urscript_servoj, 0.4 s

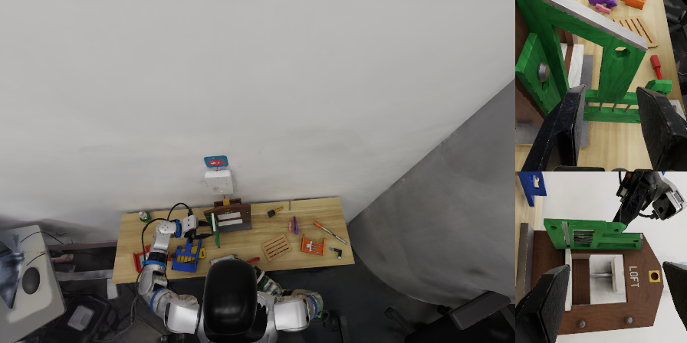R joints -21 -28 85 19 -57 27 -61, 174 12 111, 62 76 16, -19 -6 98, 64. L joints -35 47 -17 25 -22 -3 -77, 278 121 158, 11 -86 -50, -99 -14 3, 34. Camera 30 -40 1205, 43 -2 -90, -1 -100 2
servoj([-0.3711, -0.4849, 1.4831, 0.3349, -0.9956, 0.4643, -1.0575]) # right
rq_move(54) # right
servoj([-0.6027, 0.8286, -0.2887, 0.4398, -0.3792, -0.0602, -1.3458]) # left
rq_move(149) # left

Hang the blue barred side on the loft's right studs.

rq_move(52) # right
servoj([-0.6030, 0.8423, -0.3012, 0.4426, -0.4071, -0.0704, -1.3454]) # left
rq_move(146) # left
